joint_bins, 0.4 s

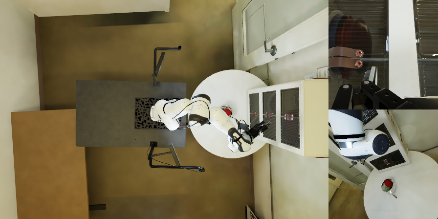R joints 32 31 -59 -112 128 97 -36, 754 -43 539, 78 63 0, 0 -1 100, 89. Camera -9 73 2016, -1 -2 -100, 100 1 -1

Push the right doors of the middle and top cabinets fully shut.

done
